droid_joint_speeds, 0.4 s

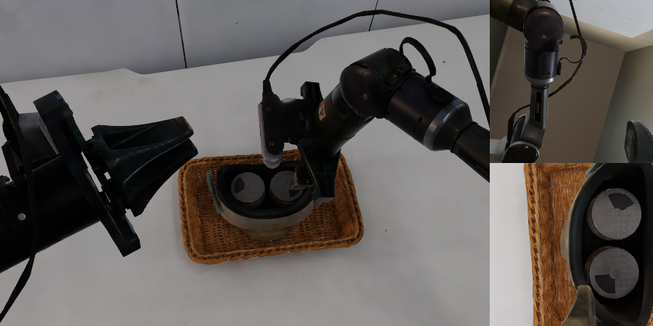R joints 28 104 -90 10 64 -60, 356 -82 229, 13 30 -95, 99 -14 9, 66. L joints -9 64 -66 -90 63 -24, 240 72 535, 31 -95 3, 32 13 94, 14. Camera 8 62 926, 46 -10 -89, -21 -98 0

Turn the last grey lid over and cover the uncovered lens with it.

done
